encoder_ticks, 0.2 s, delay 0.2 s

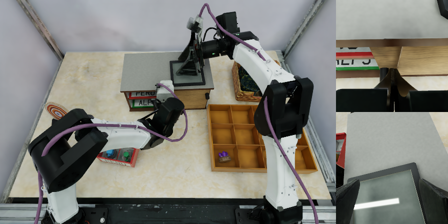R joints 14 135 126 -37 -67 -32, 502 -34 186, 5 96 -27, 97 -11 -21, 86. L joints -47 115 60 26 -45 -23, 406 21 62, 93 1 -36, 2 -100 2, 0. Camera -5 -5 709, 50 2 -87, 0 -100 -2
2204,3586,3481,1627,1283,1680,86,1511,3360,2727,2342,1540,1791,0

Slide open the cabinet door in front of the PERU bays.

2192,3603,3489,1609,1298,1629,87,1511,3192,2565,2326,1600,1838,18
